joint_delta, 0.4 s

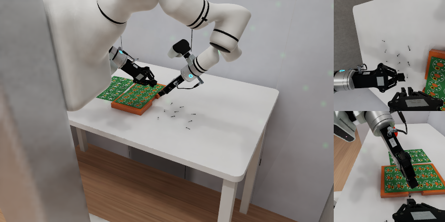R joints 40 87 -132 -49 122 61 -100, 336 -104 71, 0 70 -71, 100 0 0, 2. L joints -43 -98 155 92 -9 -27 65, 342 -67 103, 42 -64 -64, 1 71 -71, 11. Camera -561 -571 642, 75 37 -54, 44 -90 0

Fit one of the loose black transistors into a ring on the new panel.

R500500501500500500500498 L506460502457522509501499
